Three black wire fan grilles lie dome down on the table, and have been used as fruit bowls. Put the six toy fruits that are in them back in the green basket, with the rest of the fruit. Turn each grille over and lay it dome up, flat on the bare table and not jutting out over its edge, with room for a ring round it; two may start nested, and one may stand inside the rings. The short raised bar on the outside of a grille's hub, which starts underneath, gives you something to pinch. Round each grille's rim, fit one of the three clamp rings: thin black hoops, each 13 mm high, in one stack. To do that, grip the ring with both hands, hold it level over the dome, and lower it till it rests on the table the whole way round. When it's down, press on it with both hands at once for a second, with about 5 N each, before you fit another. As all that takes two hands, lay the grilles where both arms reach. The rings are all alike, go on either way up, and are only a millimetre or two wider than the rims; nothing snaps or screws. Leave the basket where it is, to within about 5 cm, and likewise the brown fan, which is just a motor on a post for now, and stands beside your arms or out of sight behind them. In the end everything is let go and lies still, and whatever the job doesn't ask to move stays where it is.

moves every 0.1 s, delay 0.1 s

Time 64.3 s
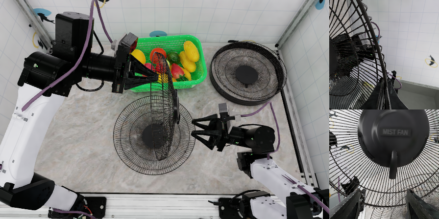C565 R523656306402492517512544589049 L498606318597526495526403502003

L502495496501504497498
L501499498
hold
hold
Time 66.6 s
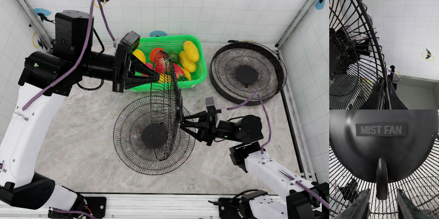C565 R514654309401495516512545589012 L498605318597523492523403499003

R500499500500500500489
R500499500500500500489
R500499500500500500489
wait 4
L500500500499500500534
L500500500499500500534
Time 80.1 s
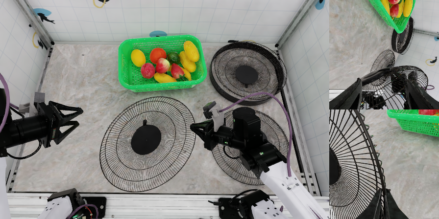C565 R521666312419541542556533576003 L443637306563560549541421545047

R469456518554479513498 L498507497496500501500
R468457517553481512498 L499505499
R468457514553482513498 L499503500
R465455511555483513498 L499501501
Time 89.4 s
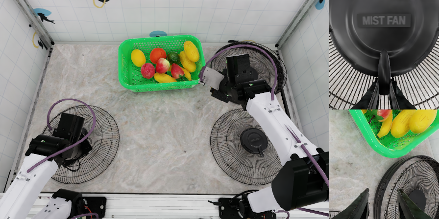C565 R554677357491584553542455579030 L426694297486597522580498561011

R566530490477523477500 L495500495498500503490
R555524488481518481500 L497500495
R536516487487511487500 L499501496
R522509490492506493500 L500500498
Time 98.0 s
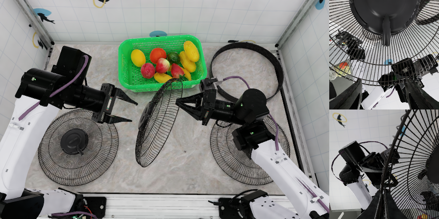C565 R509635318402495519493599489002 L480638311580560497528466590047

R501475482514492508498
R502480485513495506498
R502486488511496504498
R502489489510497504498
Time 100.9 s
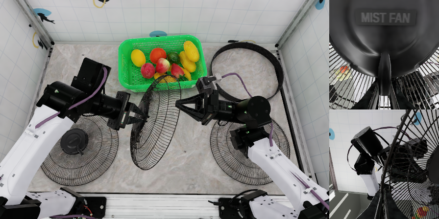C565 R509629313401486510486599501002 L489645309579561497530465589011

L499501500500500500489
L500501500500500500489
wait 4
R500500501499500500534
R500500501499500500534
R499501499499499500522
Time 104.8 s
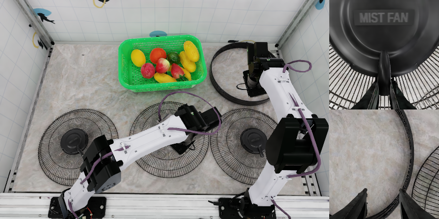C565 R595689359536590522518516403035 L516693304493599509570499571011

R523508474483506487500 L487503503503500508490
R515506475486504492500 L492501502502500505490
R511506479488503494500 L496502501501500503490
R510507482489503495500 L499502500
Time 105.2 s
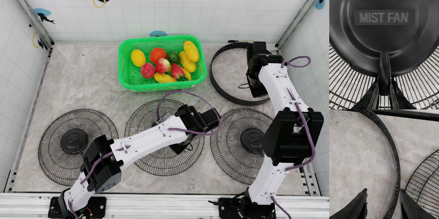C565 R599689357544589515516509402035 L513694305487598512571501571011

R509507483490503496500 L500502500
R507508485491502497500
R505506487493501498500
R503503491495501499500
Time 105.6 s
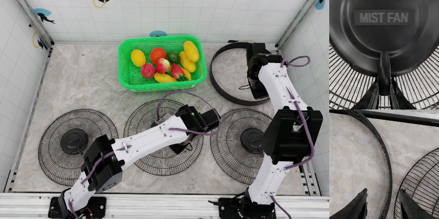C565 R601690354547588509515502401035 L512694305486598512571502571011

R501502495
R500502497
hold
hold
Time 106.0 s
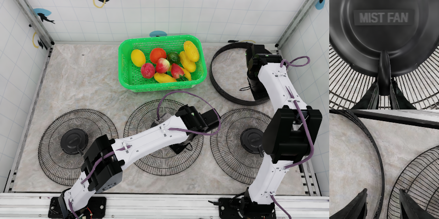C565 R601691352547588506514499401035 L512694305486598512571502571011

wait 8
R489503500 L503504499
R479507498 L505508498
R480512498 L504513498
R483517497 L504517499
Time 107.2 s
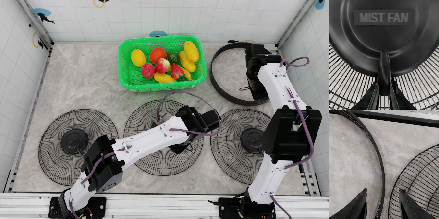C565 R599691353547588506513500401035 L513695305486598512571502570011

R492522497 L503520501
R500523500 L504522502
R504524502 L505518503
R506527503 L505513503
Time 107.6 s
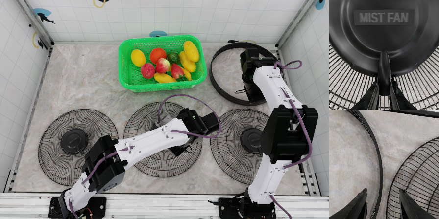C565 R598696352547588506513500401035 L512699304484598511571504570011

R508528503 L506509503
R510529503 L505507502
R507523503499497500500 L504507502
R502517502499496500500 L503507502
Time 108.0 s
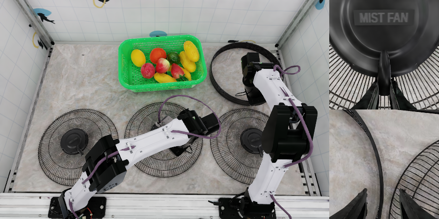C565 R601701352547588506511501401035 L513700304485598512571503570011

R499512502499496500500 L503506502500500498519
R498510500499496500500 L502504501500500499519
R498510499498496500500 L502502501500500499516
R498510498498496500500 L501502501
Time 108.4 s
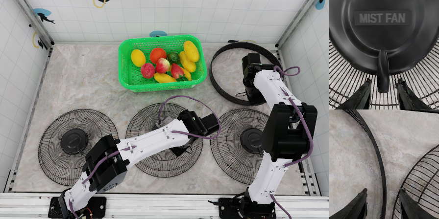C565 R601703353547588507512501401035 L513701305486598512571502570029

R498507499498497500500
R498504501
R498502501 L500485499
R499502500 L501468497
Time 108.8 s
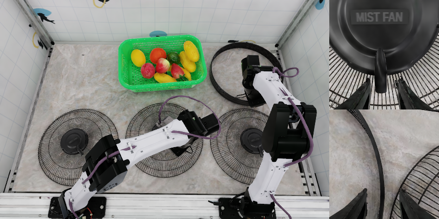C565 R601704352547588507514500401035 L514701305487598512571501570029

L502455496
L500450494
R499501499500500500464 L493469491497500504500
R499501499500500500464 L489488489496499507500
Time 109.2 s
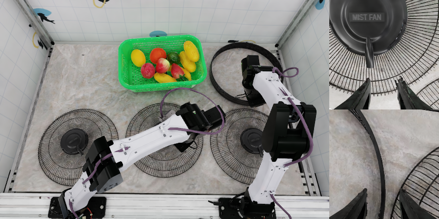C565 R601704353547588507514500401013 L518686307493599516571494570029

R500501499500500500487 L488501489495499508500
L492501492496499506500
L495498494497500503500
L497496494
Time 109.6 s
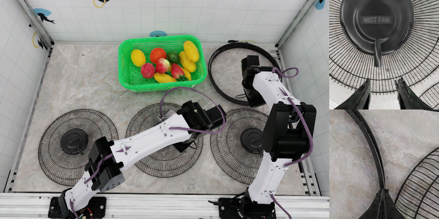C565 R601704353547588507514500401000 L515687305488598513571500570029

L498496495
L499497496
L499500497
L499502498
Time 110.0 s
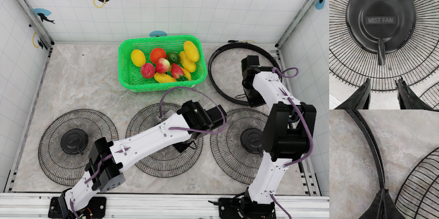C565 R601704353547588507514500401000 L514685304487598512571501570029

L500502499
L500502499
L500502499
L500502499
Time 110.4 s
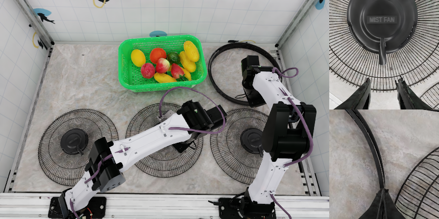C565 R601704353548588507514500401000 L515686304487598512571501570029

L500502500
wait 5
R500500500
R500499501
R500499501500500501516
R500499501500500501516
R499500502500500501512
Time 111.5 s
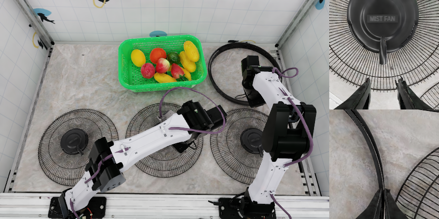C565 R602704352548588507514500401014 L515686304487598511571502570029

R498500502
R499499502
R499499502
R500498502
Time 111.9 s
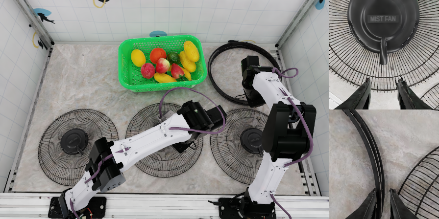C565 R601705352547588507514500401015 L514686304487598511571502570029

R500498502
R501500501
R501501500
R501501501
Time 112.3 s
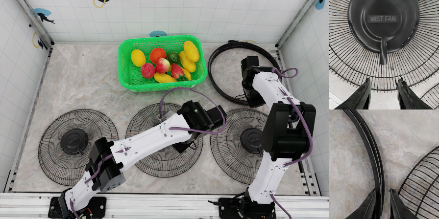C565 R601705352547588506514500401015 L514686304487598511571502570029

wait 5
R501501501500500500484
R501501500500500500484
hold
hold
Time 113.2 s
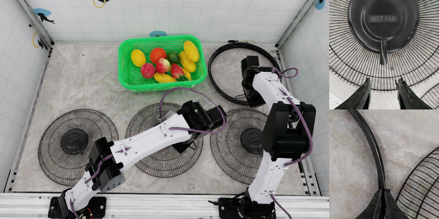C565 R601705353547588507515500401004 L514686304487598511571502570029

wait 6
R502487499 L488498501499504498500
R503474499 L475495503496508495500
R504459499 L452488504496512492500
R504445500 L440471511499513485500
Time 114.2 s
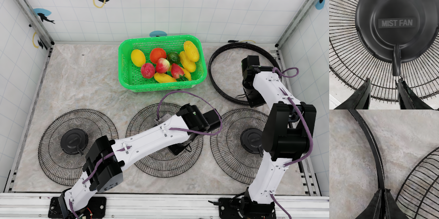C565 R602703353547588506515499401004 L505693302481598504574511567029

R502438499502498500497 L433464512502514482500
R499436495503496500497 L434467512504515483500
R493432487505491500497 L434477508504515487505
R488422484508486501497 L432484506504515490505
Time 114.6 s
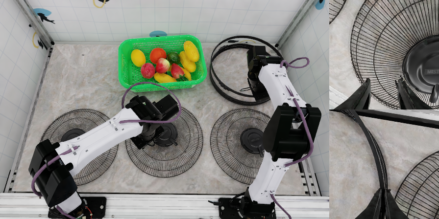C565 R602692353546589507517498402004 L479686305492600504578504562031

R472417480514478502497 L430485503504515491500
R458422474515472502497 L429484502505515492500
R441441471514466503497 L428484499506514493500
R429456476514463503497 L428486497506515495500
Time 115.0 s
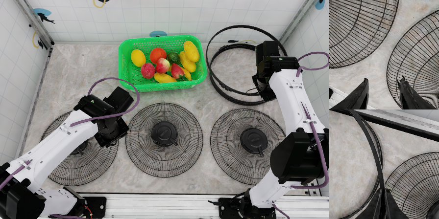C565 R594671344541588525539508408004 L452684306497600504581500559033

R424472481514464504497 L427489494505515497500
R424478484514466504497 L427490491505516499500
R423482488513469504497 L426491486503516500500
R423484490513471504497 L427492483503516501500
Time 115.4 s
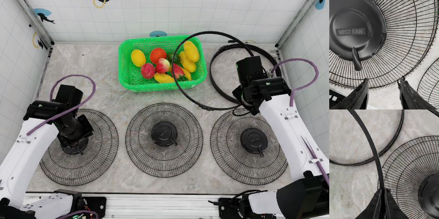C565 R571670336526587541569513429004 L424683305498600506582498557033

R423487491512474504497 L427492480501516501500
R424490490511476505497 L429493477501517502500
R424491491510478505497 L433493478500517501500
R425492492510479504497 L435493480500517501500
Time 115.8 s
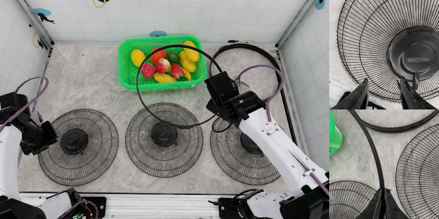C565 R547673331512587548587514452004 L398683297497600504583500556033

R424495494508481504497 L447492488501516501500
R425501495506483502497 L457488494503515502500
R425504498506484501497 L476487501505513503500
R423497500507485502497 L488487505505510503500
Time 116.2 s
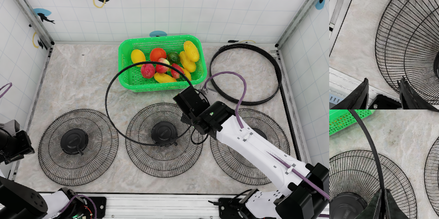C565 R524680325503588547596510474004 L383685292499600500587501549033

R421492503508486503497 L495487506505507503500
R420492503507486503497 L496487507505505503500
R421495502506487502497 L496487507505504503500
R423497500505487501497 L496487507505503502500
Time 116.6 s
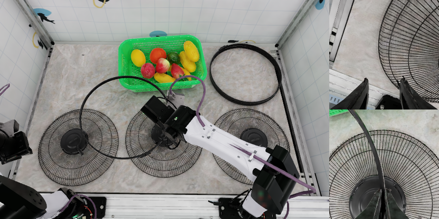C565 R501685324498588547599508490004 L382684292499600501589501545033

R427497499505487500497 L497489506505502502500
R434497497504487499497 L499492503504501501500
R443496496503489498497 L501496501
R449497495502489497497 L501496500
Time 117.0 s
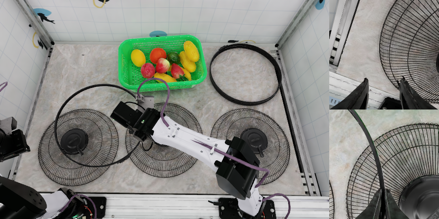C565 R479690324493588547600506504004 L381683293498600504590500543033

R457496494502491497497 L501496500
R462496493502491496497 L500497500
R468495492501492496497
R471494492501493497497
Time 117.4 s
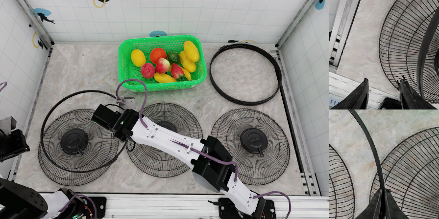C565 R465694324492588546599503512004 L382682293497600505590500543033

R476493491501494497497
R478493491501494497497
R486492491501495498497
R493491491501497498497
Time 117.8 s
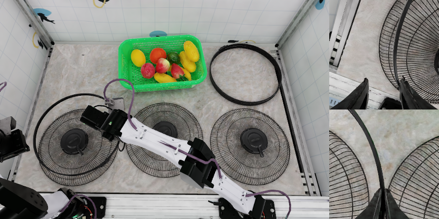C565 R458695324491589545599501517004 L382682293497600505590500543033

R498489492
R495487493
R494488494502498501497
R494488494503498502497
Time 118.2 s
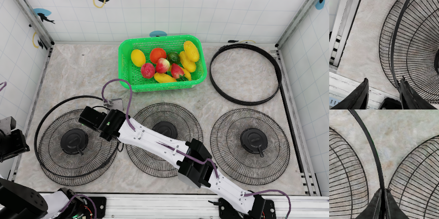C565 R459695323493589544598499518004 L381682293497600506590500543033

R495490495502499501497
R497491497
R498491500
R500496502
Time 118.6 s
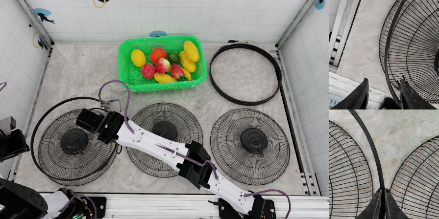C565 R457693322492589545598499520004 L381682293497600506590500543033

R501498502
hold
hold
hold
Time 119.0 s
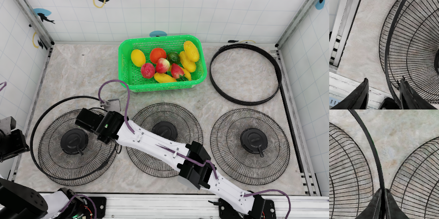C565 R457692322492588546598499519004 L381682293497600506590500543033

hold
R501502501
R501502501
R501502500
R500502501
R501502500
R500502500 L501511500
R500502500 L502522501
L502529502
L501533502
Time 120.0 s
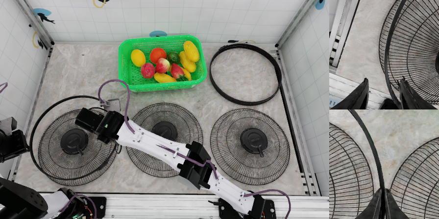C565 R457692322492588546598499519004 L382685293498600504590500543033

L498530505
L497530506
L497523506
L498517504
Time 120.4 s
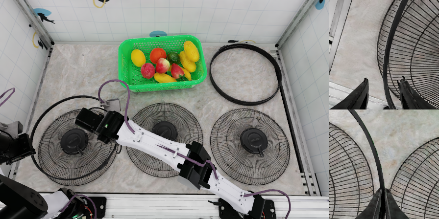C565 R457692322492588546598499519004 L382691293497600505590500543033

L499513504
L500512502
L502513501
L502513500
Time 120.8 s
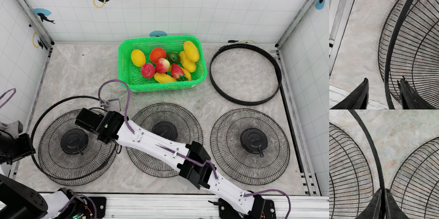C565 R457692322492589546598499519004 L381692294496600506590501543033

L502511500
L501506501
L500502502
hold
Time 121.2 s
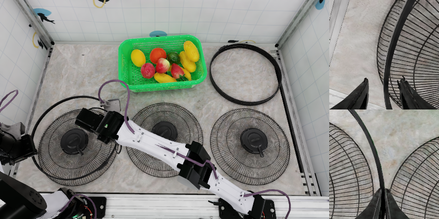C565 R457692322492589546598499519004 L382694294497600505590500544033

hold
hold
hold
hold
L501500499499500500466
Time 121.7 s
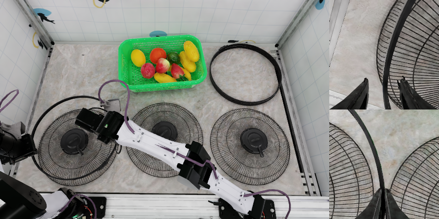C565 R457692322492589546598499519004 L382694294497600505590500544033

L500500499499500500466
L500500499500500500486
hold
hold
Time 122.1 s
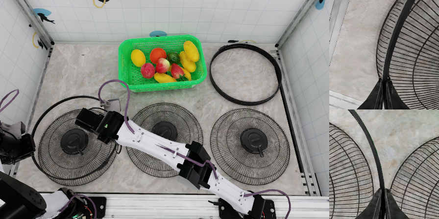C565 R457692322492589546598499519004 L382694294497600505590500544004

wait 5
R498508496 L497507496
R495515493 L495514492
R493520490 L493519490
R493519489 L491519489
R494520491 L492519493
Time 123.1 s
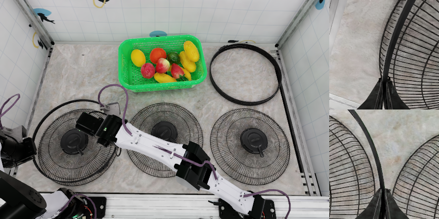C565 R456699319492589545598499520004 L380700291497600505589501545004

R495521493 L494520496
R498520496 L497520499
R499520498 L498520501
R500518499 L498517502
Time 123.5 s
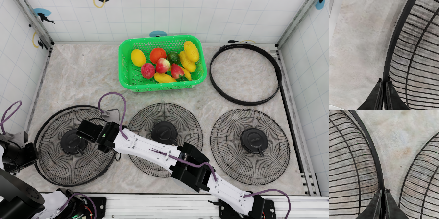C565 R455707318492589545598499520004 L379707289497600504589501545004

R500514500 L499515502
R500512500 L499512502
R501511500 L500512501
R501507500 L500508501
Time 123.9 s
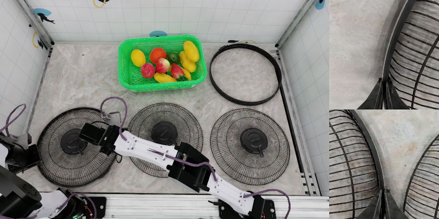C565 R454711318491589545598500519004 L379711290496600505589501545004

R502505499 L501506500
R502504498 L501504498
R502504498 L501504498
R502504498 L501504498
R502504498 L501504498
R502504498 L501504498
R502504498 L501504499
